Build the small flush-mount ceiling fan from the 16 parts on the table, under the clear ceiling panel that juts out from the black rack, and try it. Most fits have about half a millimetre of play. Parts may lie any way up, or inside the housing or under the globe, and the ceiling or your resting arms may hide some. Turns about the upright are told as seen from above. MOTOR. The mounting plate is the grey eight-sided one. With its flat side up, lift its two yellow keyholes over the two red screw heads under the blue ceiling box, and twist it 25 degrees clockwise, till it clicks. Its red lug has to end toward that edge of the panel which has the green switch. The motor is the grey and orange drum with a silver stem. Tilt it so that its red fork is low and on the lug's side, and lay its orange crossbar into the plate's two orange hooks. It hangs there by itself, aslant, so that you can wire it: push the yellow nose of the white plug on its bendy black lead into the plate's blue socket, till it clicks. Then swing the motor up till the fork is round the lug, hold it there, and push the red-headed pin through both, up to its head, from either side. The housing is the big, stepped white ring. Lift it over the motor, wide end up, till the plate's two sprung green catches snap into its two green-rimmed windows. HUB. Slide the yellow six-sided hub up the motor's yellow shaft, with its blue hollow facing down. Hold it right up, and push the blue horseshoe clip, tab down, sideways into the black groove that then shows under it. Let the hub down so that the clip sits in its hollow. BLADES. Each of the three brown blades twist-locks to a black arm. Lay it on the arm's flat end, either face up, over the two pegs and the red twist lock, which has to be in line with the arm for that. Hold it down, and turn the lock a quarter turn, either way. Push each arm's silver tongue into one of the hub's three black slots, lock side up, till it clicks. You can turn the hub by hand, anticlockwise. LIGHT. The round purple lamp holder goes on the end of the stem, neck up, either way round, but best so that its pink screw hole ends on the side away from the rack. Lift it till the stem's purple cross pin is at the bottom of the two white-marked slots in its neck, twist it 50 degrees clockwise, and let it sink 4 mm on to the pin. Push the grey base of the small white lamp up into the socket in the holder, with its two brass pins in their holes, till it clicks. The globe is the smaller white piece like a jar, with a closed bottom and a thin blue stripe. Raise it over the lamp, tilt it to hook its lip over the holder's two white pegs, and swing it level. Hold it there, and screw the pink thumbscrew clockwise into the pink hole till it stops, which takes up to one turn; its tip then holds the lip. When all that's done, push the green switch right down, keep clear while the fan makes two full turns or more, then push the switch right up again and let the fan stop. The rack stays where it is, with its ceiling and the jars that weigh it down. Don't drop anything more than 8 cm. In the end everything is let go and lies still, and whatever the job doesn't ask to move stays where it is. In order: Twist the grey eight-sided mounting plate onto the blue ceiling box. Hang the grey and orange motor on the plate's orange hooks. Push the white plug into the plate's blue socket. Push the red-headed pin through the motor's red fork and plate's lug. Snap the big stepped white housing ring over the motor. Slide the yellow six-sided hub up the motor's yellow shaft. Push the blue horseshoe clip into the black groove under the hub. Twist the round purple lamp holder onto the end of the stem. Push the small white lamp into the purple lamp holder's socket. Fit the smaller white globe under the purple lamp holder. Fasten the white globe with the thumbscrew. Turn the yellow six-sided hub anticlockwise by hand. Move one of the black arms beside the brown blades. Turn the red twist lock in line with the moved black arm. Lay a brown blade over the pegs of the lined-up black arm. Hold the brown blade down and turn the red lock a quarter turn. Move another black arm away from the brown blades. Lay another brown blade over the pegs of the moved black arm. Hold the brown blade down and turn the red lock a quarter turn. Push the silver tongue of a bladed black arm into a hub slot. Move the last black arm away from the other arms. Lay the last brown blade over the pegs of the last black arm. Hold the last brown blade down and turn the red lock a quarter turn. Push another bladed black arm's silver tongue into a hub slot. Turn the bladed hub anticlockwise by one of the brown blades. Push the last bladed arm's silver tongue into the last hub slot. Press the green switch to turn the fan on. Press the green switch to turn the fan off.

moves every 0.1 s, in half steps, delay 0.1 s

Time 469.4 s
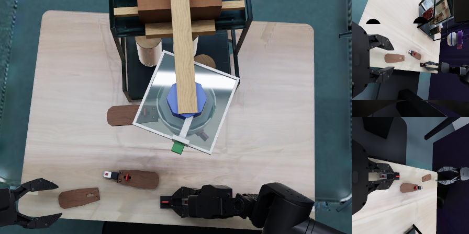C579 R502797250436577500500500600020e612710210 L428787252570570514519500402064e385673218

hold
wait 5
R502474502
R502448504
R525450515500492502490
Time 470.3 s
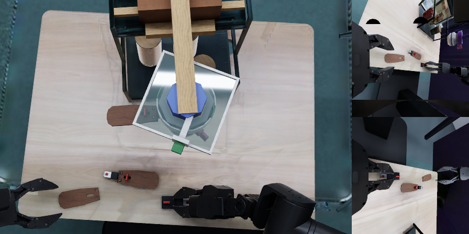C579 R503795250436577500500500600020e614709211 L428787252570570514519500402064e385673218

R551468524500486502490
R553488530502492498490
R549496528502492500490
R555498524500488502490
